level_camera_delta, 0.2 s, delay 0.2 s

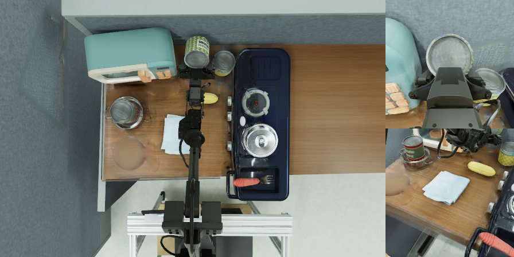R -1 675 173, 5 34 94, 100 0 -5, 51. Camera 748, -2 100 -2, 100 2 0

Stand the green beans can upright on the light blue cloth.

R496484447503499500499
